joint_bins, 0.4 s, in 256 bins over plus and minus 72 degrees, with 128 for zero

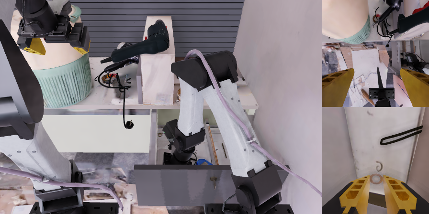R joints 30 136 42 17 -6 32, 256 -36 -175, 14 22 -97, 0 -98 -22, 25. L joints 13 77 97 -83 7 12, 278 253 307, 47 -1 -88, -1 -100 1, 94. Camera -253 -2 544, 79 1 -62, 1 -100 0

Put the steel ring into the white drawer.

128 128 128 129 128 129 0 128 128 128 128 128 128 255
